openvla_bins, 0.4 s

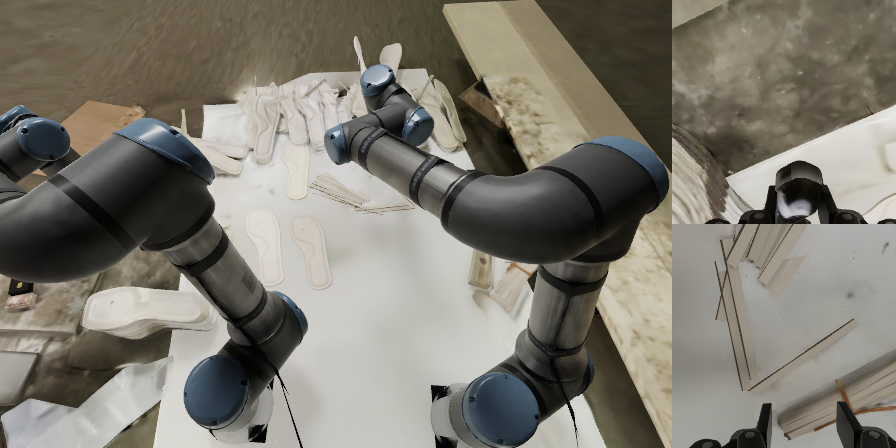R 167 -168 1059, 26 45 85, -5 -87 48, 47. L -508 0 927, 42 65 63, 44 -75 49, 30. Camera 929, 1 -54 -84

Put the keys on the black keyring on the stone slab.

155 116 146 133 154 212 174 48 165 126 128 128 127 29
